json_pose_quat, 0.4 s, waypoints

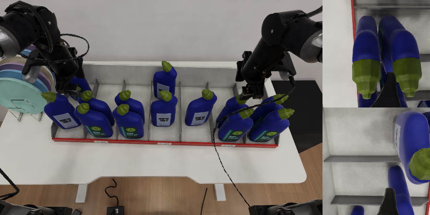R 341 -247 264, 6 0 -100, -100 2 -6, 60. L 355 250 264, 6 -2 -100, 100 0 6, 60. Camera 1 4 725, 51 -1 -86, -1 -100 1
{"right": {"position": [0.341, -0.247, 0.264], "rotation": [0.025, -0.701, 0.713, -0.021], "gripper": 0.060}, "left": {"position": [0.355, 0.250, 0.264], "rotation": [0.030, 0.708, 0.705, 0.013], "gripper": 0.060}}

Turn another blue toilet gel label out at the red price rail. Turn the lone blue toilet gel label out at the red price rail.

{"right": {"position": [0.353, -0.160, 0.267], "rotation": [0.039, -0.751, 0.659, -0.018]}, "left": {"position": [0.345, 0.344, 0.263], "rotation": [0.015, 0.606, 0.795, 0.013]}}
